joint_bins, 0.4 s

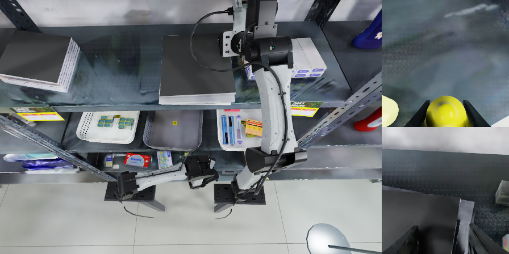R joints 9 93 125 -64 -10 1, 403 -136 822, 80 31 -52, 30 -95 -11, 43. L joints -71 192 89 54 -38 -35, 229 -132 40, 74 -30 -60, -38 -93 -1, 27. Camera -125 -44 1241, 46 3 -89, 3 -100 -2

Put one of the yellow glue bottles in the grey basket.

140 118 119 128 139 134 115 128 128 128 128 128 128 0
